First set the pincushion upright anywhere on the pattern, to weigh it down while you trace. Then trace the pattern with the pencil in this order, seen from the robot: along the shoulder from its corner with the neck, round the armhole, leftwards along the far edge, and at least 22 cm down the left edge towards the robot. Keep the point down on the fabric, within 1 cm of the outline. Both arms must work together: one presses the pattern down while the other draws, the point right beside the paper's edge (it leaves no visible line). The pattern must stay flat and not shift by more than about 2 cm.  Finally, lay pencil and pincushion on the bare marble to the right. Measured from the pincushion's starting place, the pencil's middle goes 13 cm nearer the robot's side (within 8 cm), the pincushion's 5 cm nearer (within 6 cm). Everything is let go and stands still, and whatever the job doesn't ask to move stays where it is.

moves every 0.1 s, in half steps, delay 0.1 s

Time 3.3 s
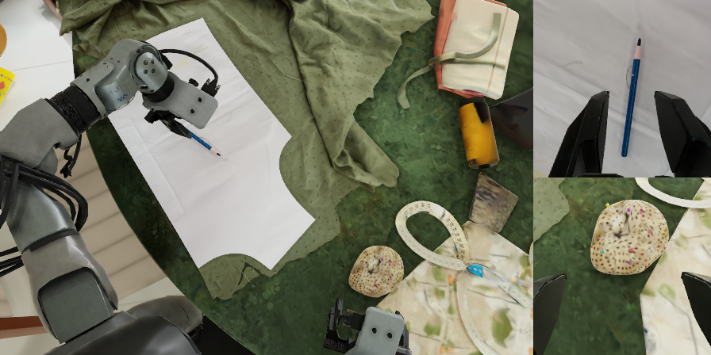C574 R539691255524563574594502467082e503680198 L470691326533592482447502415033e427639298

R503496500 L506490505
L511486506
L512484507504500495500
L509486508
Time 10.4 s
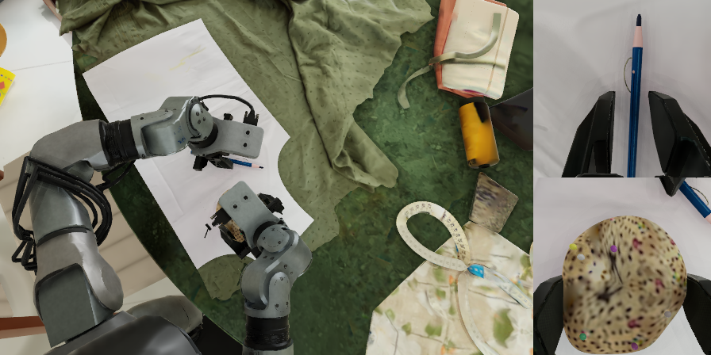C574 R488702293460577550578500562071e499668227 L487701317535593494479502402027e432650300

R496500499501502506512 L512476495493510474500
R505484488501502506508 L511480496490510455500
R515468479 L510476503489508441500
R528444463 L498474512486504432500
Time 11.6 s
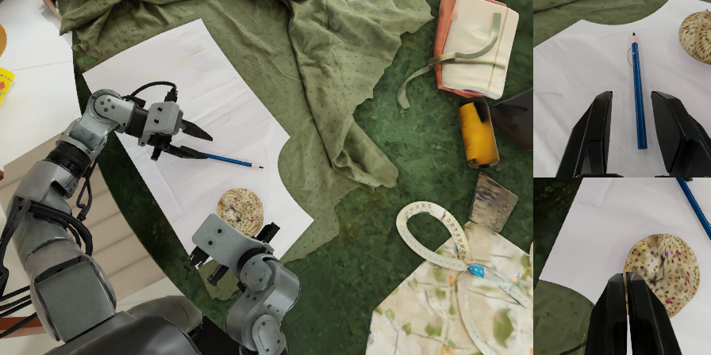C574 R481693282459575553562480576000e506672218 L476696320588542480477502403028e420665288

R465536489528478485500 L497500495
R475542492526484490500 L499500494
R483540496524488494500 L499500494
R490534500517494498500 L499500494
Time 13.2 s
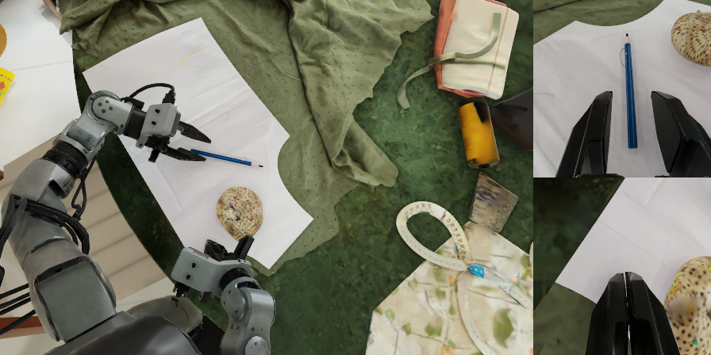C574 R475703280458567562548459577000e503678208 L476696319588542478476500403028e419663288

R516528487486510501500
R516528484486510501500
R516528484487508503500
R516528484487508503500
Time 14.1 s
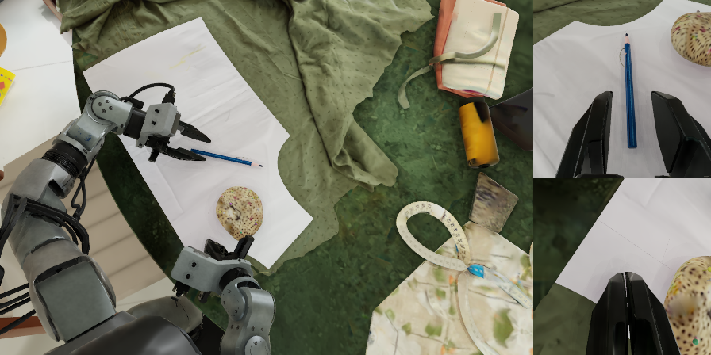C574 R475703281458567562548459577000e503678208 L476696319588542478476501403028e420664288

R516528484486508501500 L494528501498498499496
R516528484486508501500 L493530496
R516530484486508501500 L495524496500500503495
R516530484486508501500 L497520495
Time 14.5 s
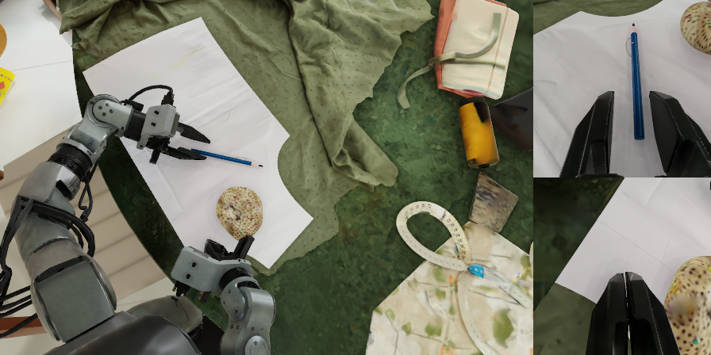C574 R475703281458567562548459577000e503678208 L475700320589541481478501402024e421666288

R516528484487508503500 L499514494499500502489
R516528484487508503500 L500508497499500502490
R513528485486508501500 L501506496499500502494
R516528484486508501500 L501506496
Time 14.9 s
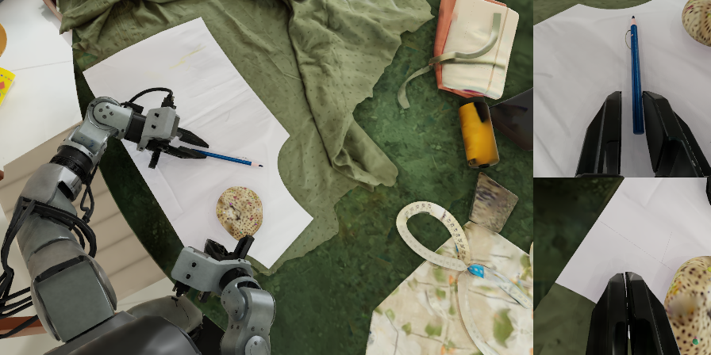C574 R475703281458566562548459577000e503678208 L475701320589541481479501402014e422666288

R516528484486508501500 L499506494
R514528483487508503500 L499506494
R514528483487508503500 L501504496
R516528484486508501500 L500504497
R516530484486508501500 L500502497
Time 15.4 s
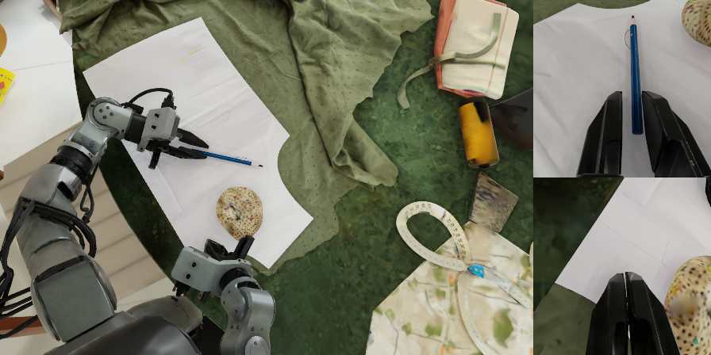C574 R475703281458566562549459577000e503678208 L475701320589541481479500402014e422667288

R516530484486508501500
R516528484486506501500
R514528483486506501500
R514528483486508501500
R516528484486508501500
R516530484486508501500
R516530484486508501500
R514528483486508501500
R514528483486508501500 L500500500500500500487
R516528484486508501500 L500500500500500500487
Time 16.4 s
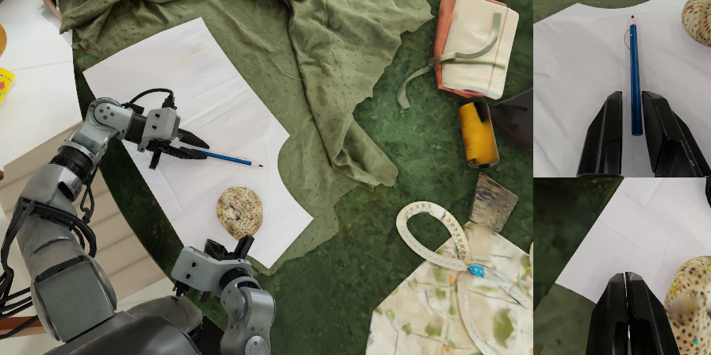C574 R475703281458567562549459577000e503678208 L475701320589541481479501402006e422667288

R516530484486508501500 L500500500500502500495
R516530484486508501500 L500500500500502500495
R516528484486506501500 L498502499500500500494
R514528483486506501500
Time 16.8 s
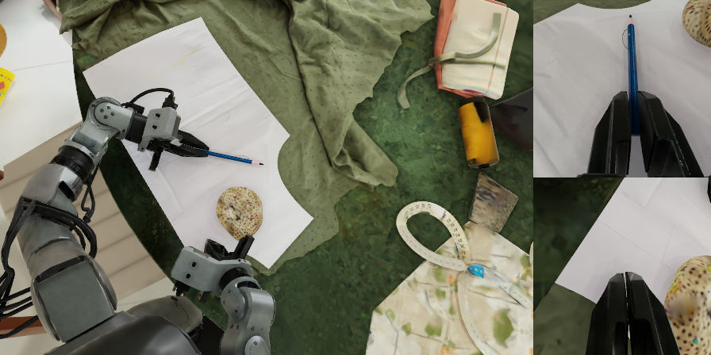C574 R475703281458567562549459577000e503678208 L475701320589541481479501402007e422667288

R514528483486506501500
R516528484489508501500 L500496500
R516528484487508503500 L500494500
R516528484486508501500 L503470497501508498494
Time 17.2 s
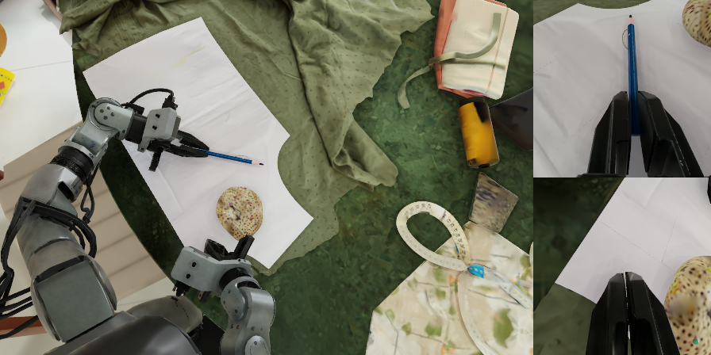C574 R475703281458566562548459577000e503678208 L475701320589541481478501402007e422666288

R516530484486508501500 L505446494505516497494
R514528483486508501500 L535436480518534491494
R514528483486508501500 L565434468530548486494
R516528484486508501500 L574446455536556488494
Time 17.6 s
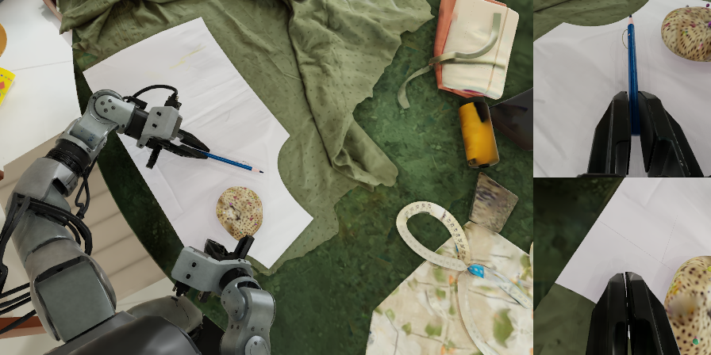C574 R475703281458566562549459577000e503678208 L480694316585541468462508408007e422663290

R516530484486508501500 L567458447539558493494
R516530484486508501500 L559464445542558496494e525472529
R514528483486508501500 L553468442545558499494e525466529
R514528483486506501500 L543474439546556501494
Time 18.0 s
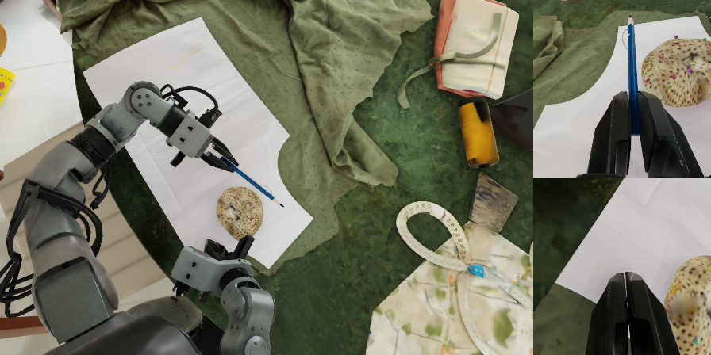C574 R475703281458566562549459577000e503678208 L490688306570551450432527432007e427660294

R516530484486508501500 L540476439546554501494
R516530484486508501500 L530478445549552504494
R514528483486508501500 L526480446550548505494
R514528483486506501500 L517488452550542508494
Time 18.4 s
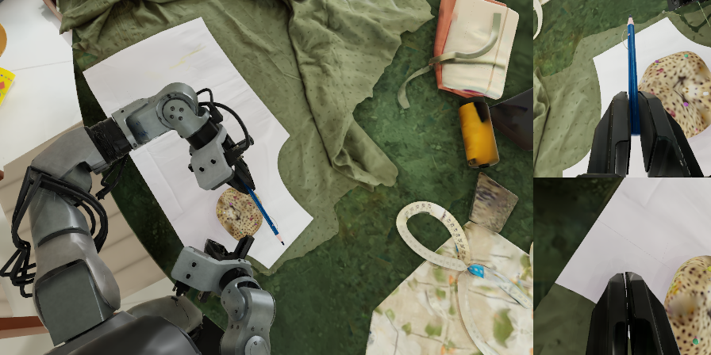C574 R475703281458566562549459577000e503678208 L495685295551568447414539467007e431655298

R516530484486506501500 L511492455550538508494
R516530484486508501500 L507496464543530507494e513462513
R516528484486508501500 L505496473537524505494e511466509
R516528484486508501500 L503496487522514502494
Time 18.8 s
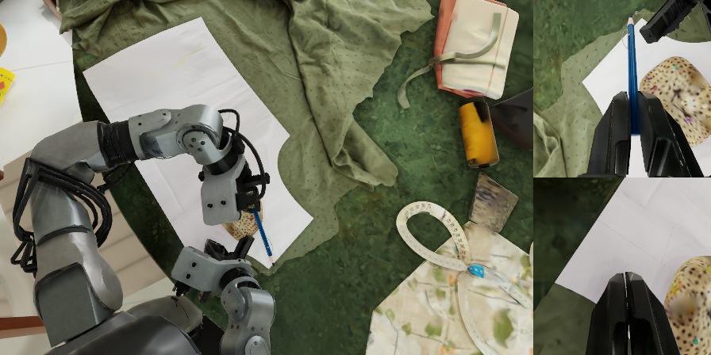C574 R475703281458567562549459577000e503678208 L495685288536584458407538496007e433651300

R514528483486508501500 L505496494507506498494
R514528483486508501500 L506492502
R516530484486508501500 L506490502
R516530484486508501500 L507490504
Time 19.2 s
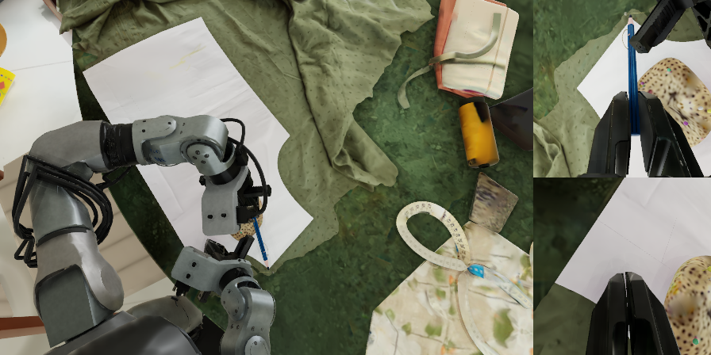C574 R475703281458567562549459577000e503678208 L495686287533585460407536500007e434649301

R516530484486508501500 L509488502502500494494
R514528483486506501500 L509488502
R514528483487506503500 L506492502
R514528483487508503500 L504494501
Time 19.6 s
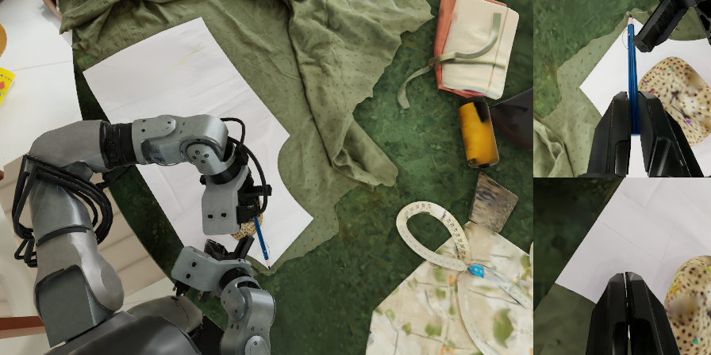C574 R475703281458567562549459577000e503678208 L496685287535585460408538500007e434649301

R516528484486508501500 L502496501
R516528484486508501500
R516530484486508501500
R514528483486508501500
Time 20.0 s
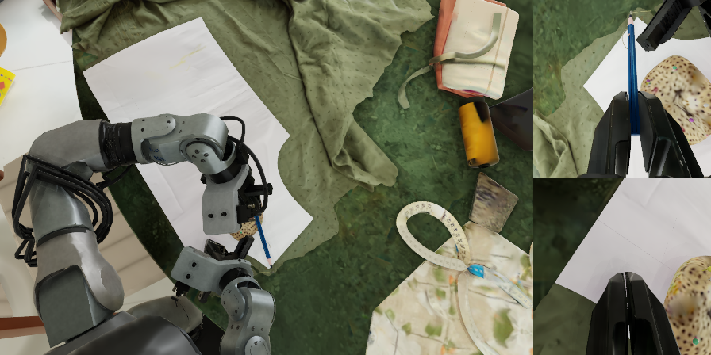C574 R475703281458566562549459577000e503678208 L496684288536585460408539500007e434649301

R514528483486508501500
R514530483486508501500 L500502500
R516530484486508501500 L500504500
R516530484486508501500 L500506500
R516530484486508501500 L500508500501500498494
R516528484486508501500 L500510500
R514528483486506501500 L500510500
R514528483486506501500 L502508501
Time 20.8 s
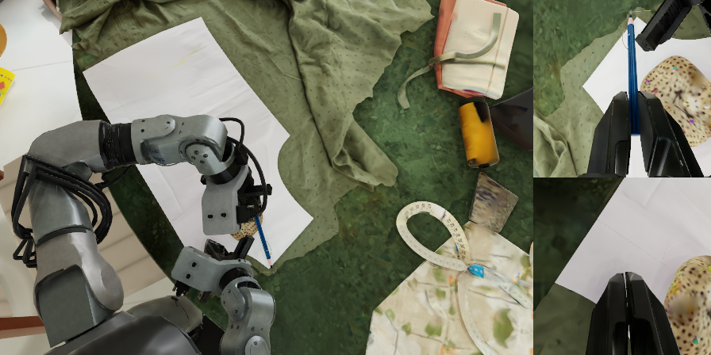C574 R475703281458566562549459577000e503678208 L496685288537584461408540500007e433648301

R514528483486508501500 L500510500e502492501
R514528483486508501500 L500510500e502492501
R516530484486508501500 L500500500500500500494
R516530484486508501500 L500500500500500500494
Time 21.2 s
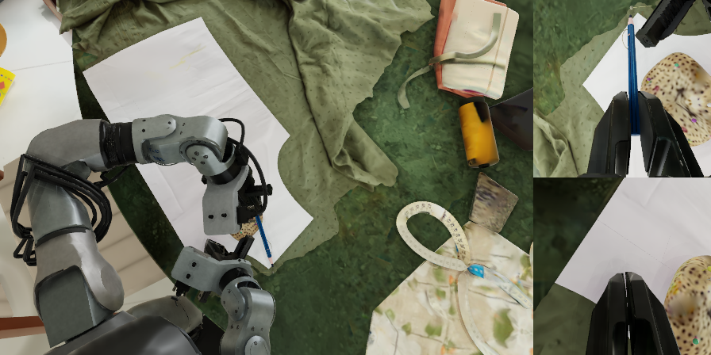C574 R475703281458567562549459577000e503678208 L496686288537585461408540500007e433648301

R516530484486506501500
R514528483486506501500
R514528483486506501500
R516528484486508501500 L500504500
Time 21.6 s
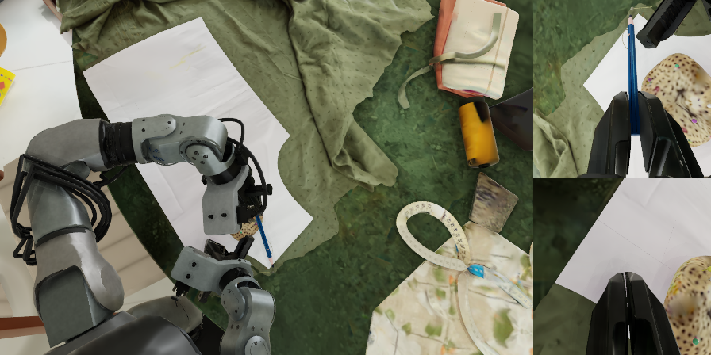C574 R475703281458567562549459577000e503678208 L496686288537584461409540500007e433648301

R514528483486508501500 L500506500
R514528483486508501500 L499508502
R516530484486508501500 L500508500
R516530484486508501500 L500508500
R516530484486508501500 L500508500
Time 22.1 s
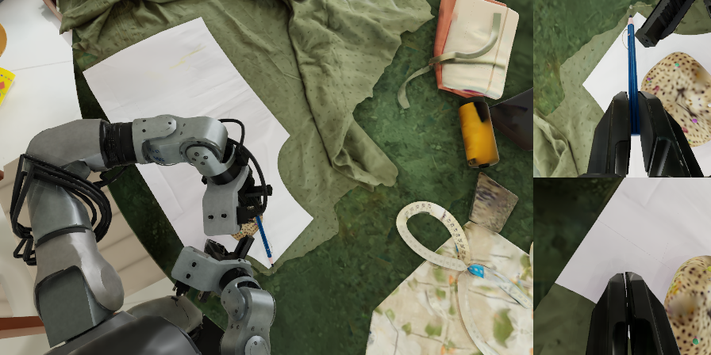C574 R475703281458567562549459577000e503678208 L496687288537585462409540501007e433648301

R514528483486506501500 L498508499
R514528483486506501500 L498510499
R514528483486508501500 L498508499
R513528485487508503500 L498506499
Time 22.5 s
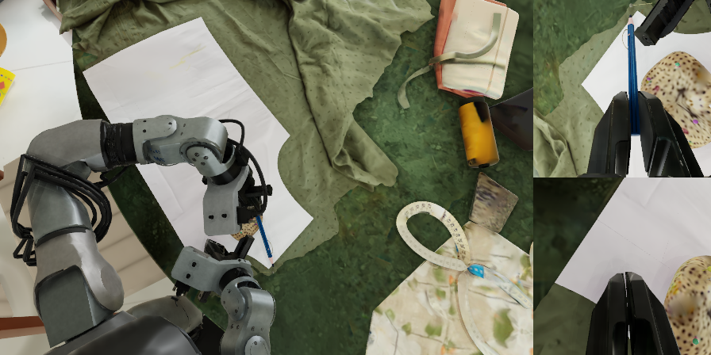C574 R475703281458567562549459577000e503678208 L497687288537584462409541501007e433648301

R516528484486508501500 L498506499
R516530484486508501500 L498506499
R514530483486508501500 L498506499
R514528483486506501500 L500500500
R514528483487506503500
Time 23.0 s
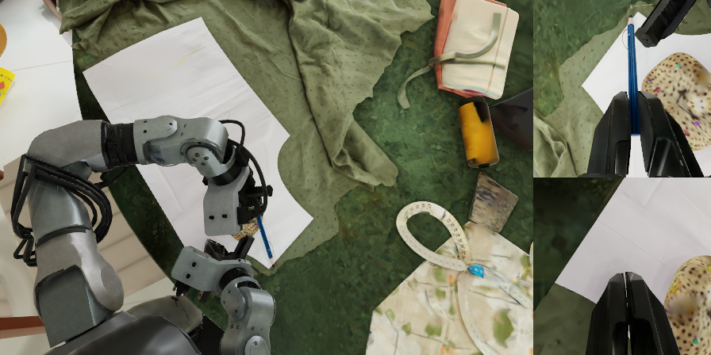C574 R475703281458567562549459577000e503678208 L497687288538584461409541501007e434648301

R514530483486506501500
R516528484486508501500
R516528484486508501500
R514528483486508501500
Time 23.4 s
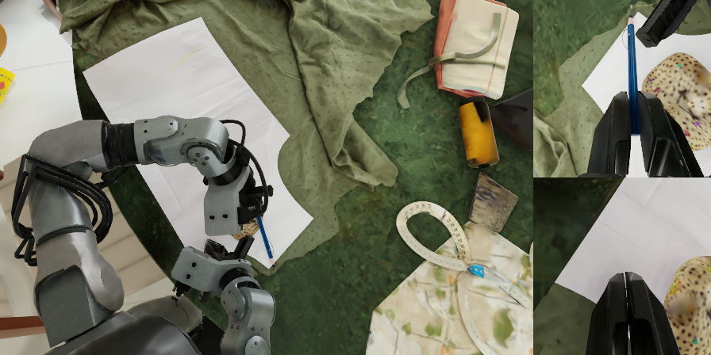C574 R475703281458566562548459577000e503678208 L497687288537584461409541501007e434648301

R513528485486508501500 L497502497
R516530484486508501500 L492502494
R516530484486508501500 L491502495
R516528484487506503500 L494500498
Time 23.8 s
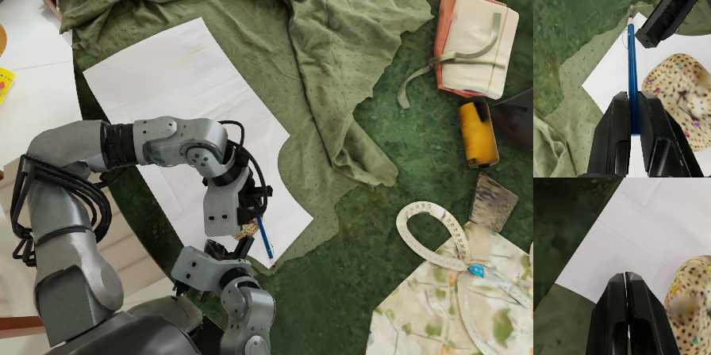C574 R475703281458567562549459577000e503678208 L497687288538584462409542500007e433648301

R514528483487506503500 L500500503500500497494
R514528483486508501500 L504500508
R516528484486508501500 L509500515501496496494
R516530484486508501500 L513500521504496495494
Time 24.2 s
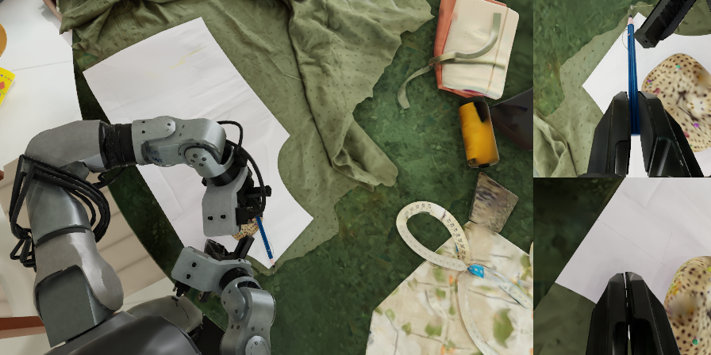C574 R475703281458566562549459577000e503678208 L497687288539584461409542500007e433648300

R516530484486508501500 L513500521505496494494
R514528483486508501500 L515500523505496494494
R514528483486508501500 L513500521504494495494
R514528483486508501500 L515500523504492495494
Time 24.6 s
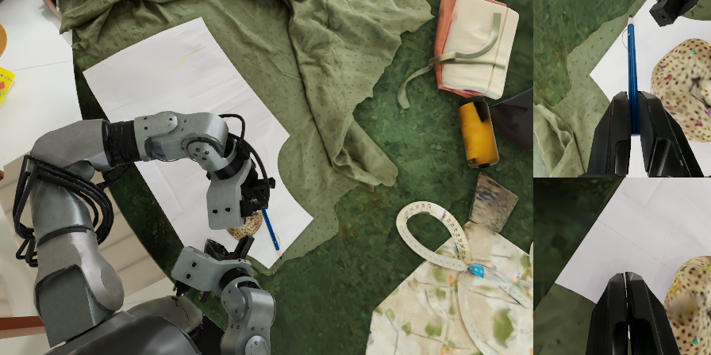C574 R475703281458567562549459577000e503678208 L500687292543583464411545498007e434650301

R516530484486508501500 L513502521504494495494
R516530484486508501500 L513502521504494493494
R516530484486508501500 L513502521504492493494
R516528484486508501500 L512502523504492493494
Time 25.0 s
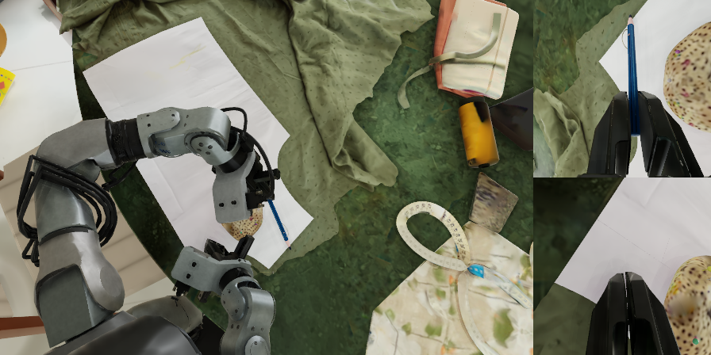C574 R475703281458567562549459577000e503678208 L502687295547582467413549495007e435651301

R514528483486508501500 L512500523504492495494
R514528483486506501500 L514500524505492494494
R514530483486506501500 L517498527505488494494
R514530483486506501500 L519498531505488491494
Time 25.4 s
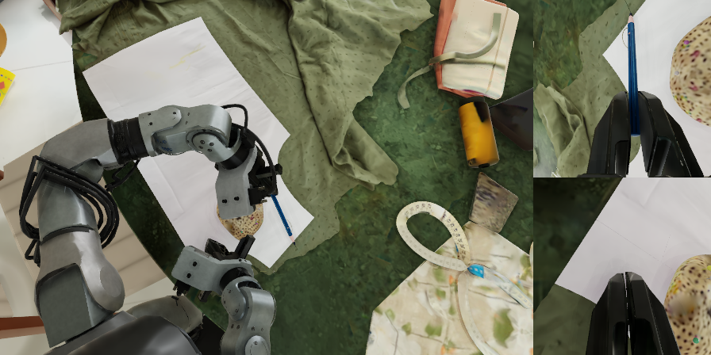C574 R476703281459567562549459577000e503678208 L503688297549582469414550495007e436652301

R511528483487506503500 L521494531503486490494
R510528482486506501500 L523492532505486488494
R508528481486504501500 L524490530505486488494
R508530481486504501500 L519494518503492490494
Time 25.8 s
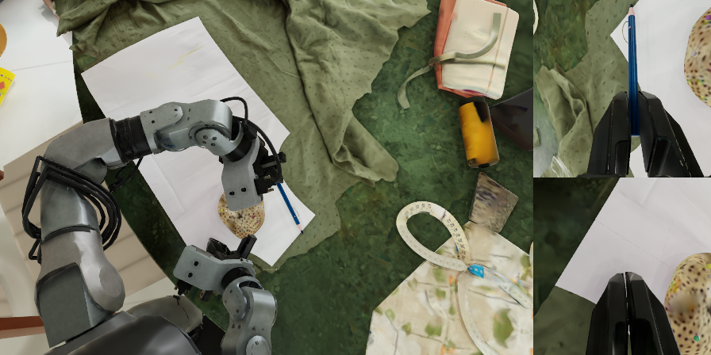C574 R476703281459566563550459576000e503678208 L506689302554580475416553489007e437653301

R508530481486504501500 L516494518502492491494
R508530481485504503500 L512494517504492493494
R508530481485504503500 L510494510502496494494
R508530481485504503500 L506494505
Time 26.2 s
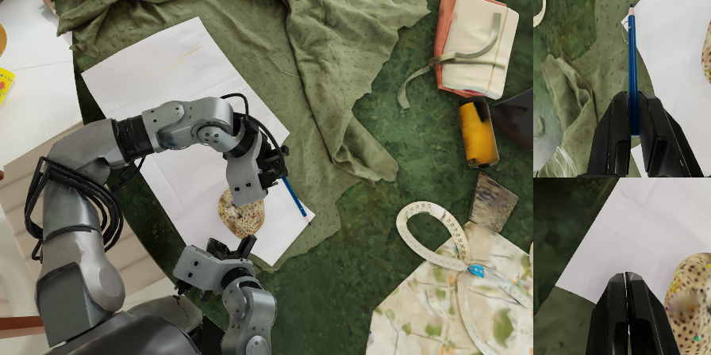C574 R476703281459566563550458576000e503678208 L508689305557579479418556486007e438653301

R508528481486504501500 L506494502
R510528482486504501500 L504492501
R508528481486504501500 L504492501
R508530481486504501500 L503492500
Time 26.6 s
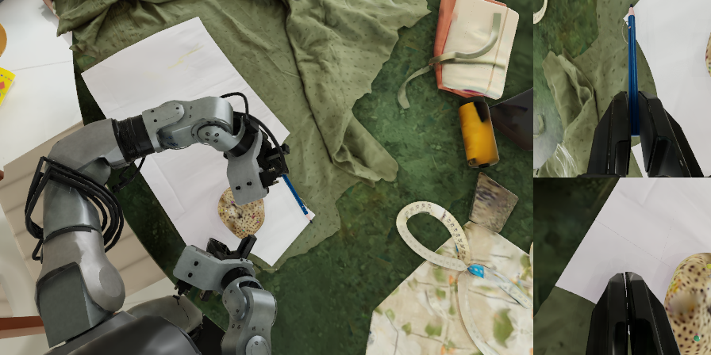C574 R476703281459566563550458576000e503678208 L508689305558579479418556485007e438653301

R508528481486504501500 L503494500
R508530481485504503500 L504494501
R508530481485504503500 L503496500
R508530481485504503500
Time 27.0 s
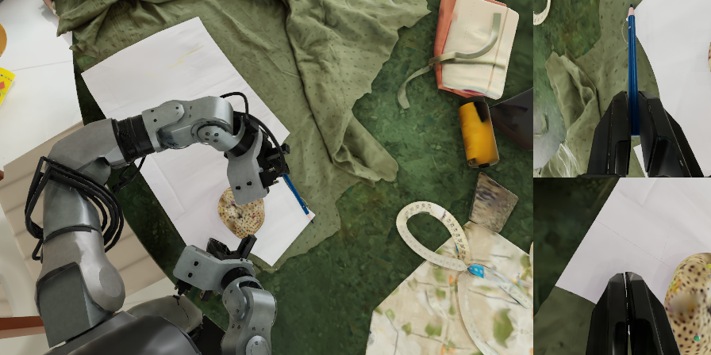C574 R476703281459566563550458576000e503678208 L508688305559578479419557486007e438653301

R508528481486504501500
R510528482486504501500
R508528481486504501500 L497486497506494505494
R508528481486504501500 L495472493512488507494
R508528481486504501500 L482470475510498513494
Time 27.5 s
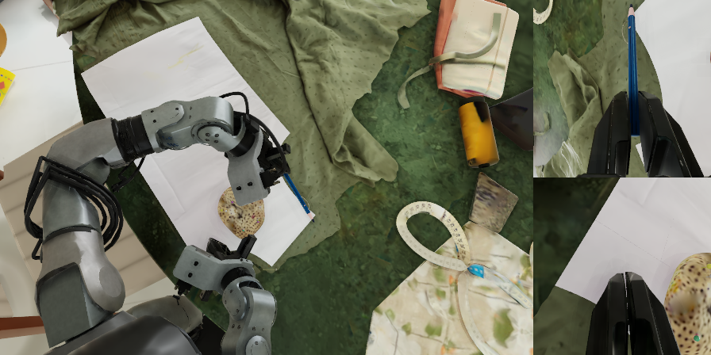C574 R476703281459566563550458576000e503678208 L508686305558580484418556486007e437651301

R508530481485504503500 L472476456503508515494
R510532482485504503500 L463488444496518517494
R508530481485504503500 L460496438493522518494
R508528481486504501500 L463504444490520515494
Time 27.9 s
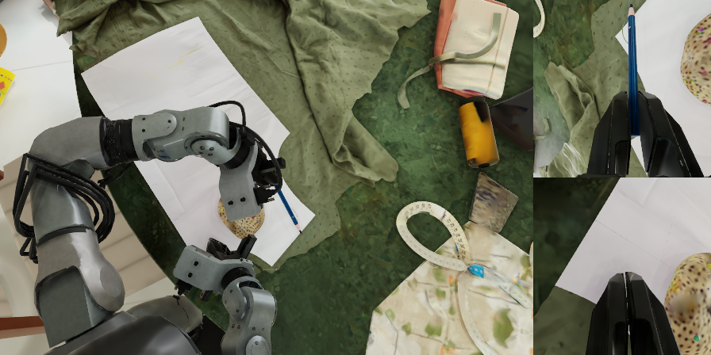C574 R476703281459566563549458576000e503678208 L502683297549585480413548493007e434647301

R510528482486506501500 L467508449491518514494
R510528482486506501500 L476512460494512511494
R508530481485506503500 L481514469495510509494
R510530482485506503500 L487512484498504506494
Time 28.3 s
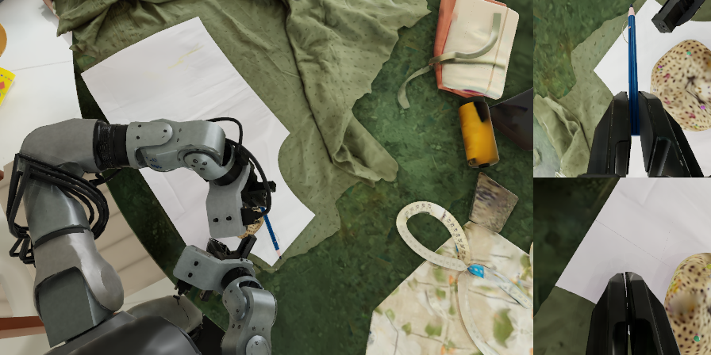C574 R476703281459566563550459576000e503678208 L498684290542587473410543500007e433645301

R510532482485506503500 L491510492
R508530481485504503500 L494506498
R508528481486504501500 L497504500
R508528481487504503500 L497504500
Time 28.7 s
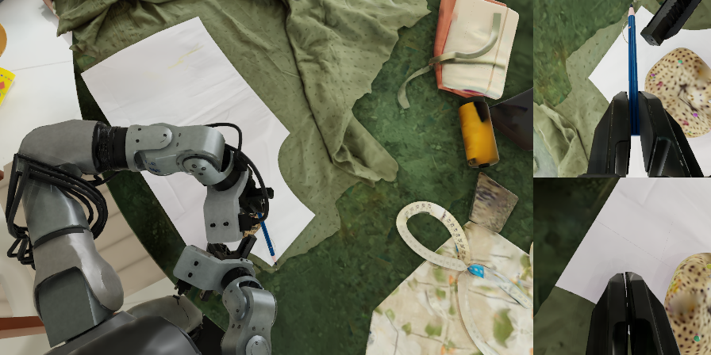C574 R476703281459566563550458576000e503678208 L497684289540587473409542501007e432645301

R508528481486504501500 L497504500e500510500
R508530481485506503500 L497504500
R510532482485506503500
R510532482485506503500
R508530481485506503500
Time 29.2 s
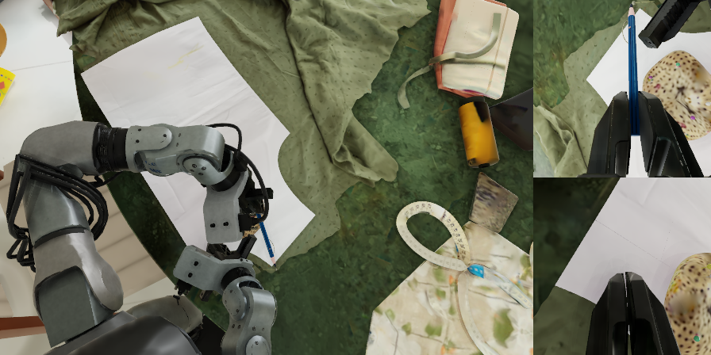C574 R476703281459566563550458576000e503678208 L497685288540587472409541500007e432646300

R508528481486504501500
R508528481486504501500
R508530481485506503500
R508530481485506503500 L500504500
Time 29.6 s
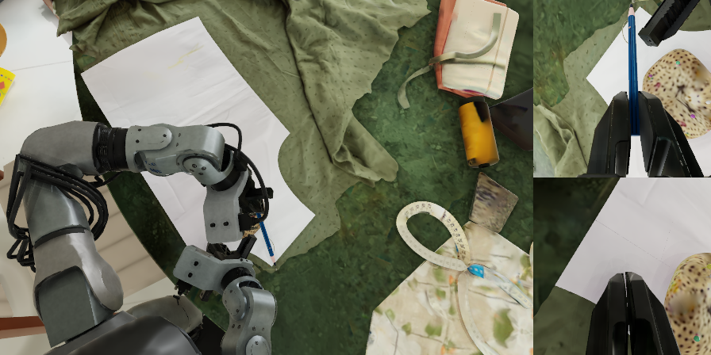C574 R476703281459566563550458576000e503678208 L497685289540587472409541500007e432646300

R510530482485506503500 L500506500499502502494
R510530482485504503500 L500506500
R508530481486504501500 L499508502
R508528481486504501500 L497510500499500504494
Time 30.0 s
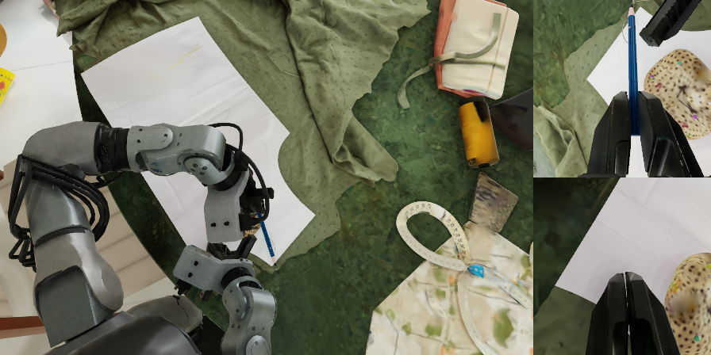C574 R476703281459566563550459576000e503678208 L497685289540587472409541501007e433647300

R510528482487504503500 L497510500
R510530482485506503500 L497508500
R508530481485506503500 L497508500
R510528482486506501500 L498510499
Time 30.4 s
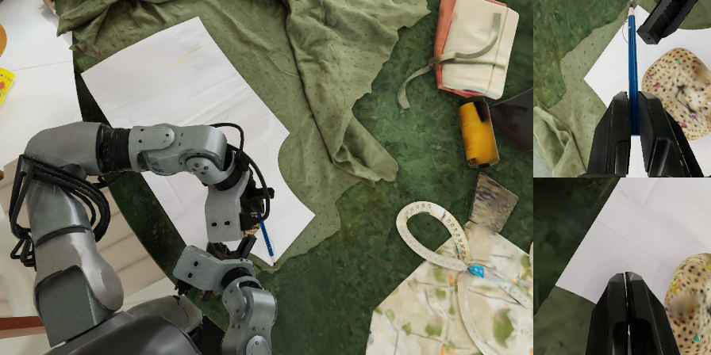C574 R476703281459566563550458576000e503678208 L497686289539588472408540500007e433648301

R508528481486504501500 L498510499
R508530481485506503500 L498510499
R510530482485506503500 L498508499
R510530482485506503500 L500508497
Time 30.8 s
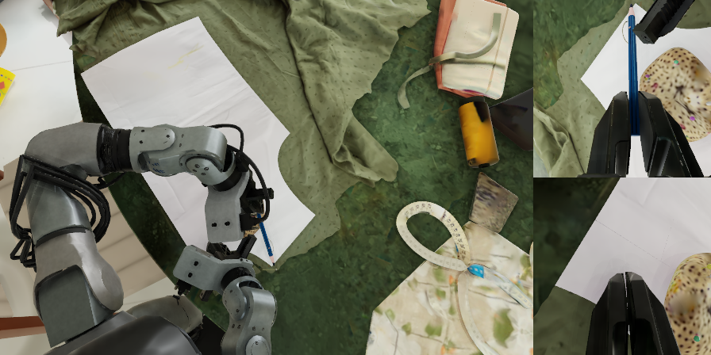C574 R476703281459567563550459576000e503678208 L497687289538588472408540500007e433648300

R510530482486504501500 L501510498
R508530481486504501500 L498510499
R508528481486504501500 L500500500
R508528481487504503500 L500500500
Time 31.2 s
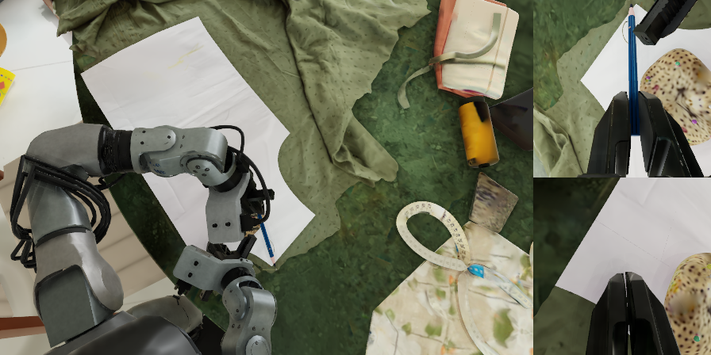C574 R476703281459567563550459576000e503678208 L497688289539588471409541500007e433648300

R510530482486506501500
R510530482485506503500
R510530482485506503500
R508530481485506503500
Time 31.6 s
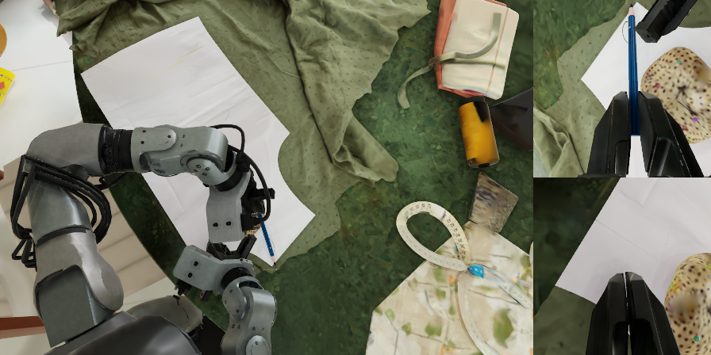C574 R476703281459566563549458576000e503678208 L497687289538588472408540500007e433648300

R508528481485504503500 L502502501501498498494
R508530481485504503500 L503502505
R508530481485506503500 L505502504
R510528482486506501500 L505502507500498497494
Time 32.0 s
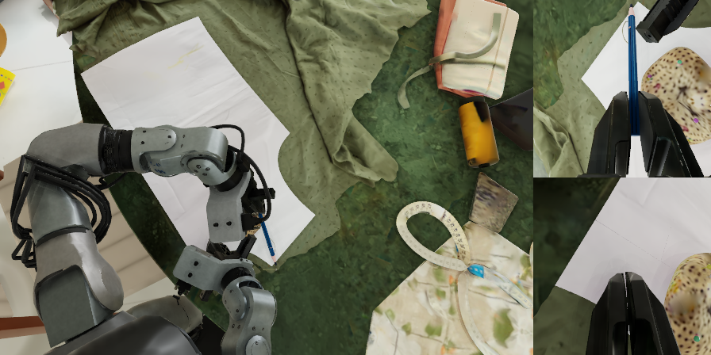C574 R476703281459566563549458576000e503678208 L498688289539588472409541500007e433649300

R510528482486506501500 L504502508
R510530482485506503500 L505500509501498498494
R510532482485506503500 L505500509503496497494
R508530481486504501500 L505500509
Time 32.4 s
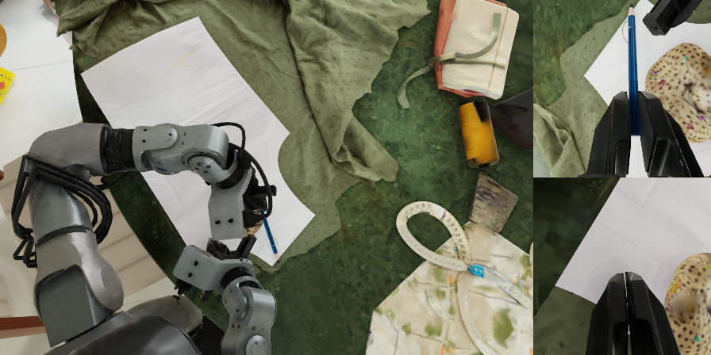C574 R476703281459567563550459576000e503678208 L499688290541587473409542499007e434649300

R508528481487504503500 L504502508
R508528481487504503500 L505500509
R510530482485506503500 L505500509501498498494
R510530482485506503500 L505500509
